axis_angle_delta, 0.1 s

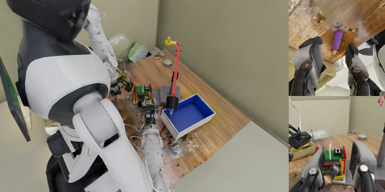R 298 -119 230, 55 80 24, 82 -57 1, 40. L 195 112 93, -3 -11 -99, -73 -68 10, 33. Camera -6 -477 919, 35 47 -81, 80 -60 0

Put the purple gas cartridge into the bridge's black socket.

right position: 0.0 0.0 0.0; rotation: -0.15 0.20 0.97 0.1; gripper: 4.2
left position: -0.8 -0.1 -0.3; rotation: 0.63 -0.04 -0.78 6.2; gripper: 3.4
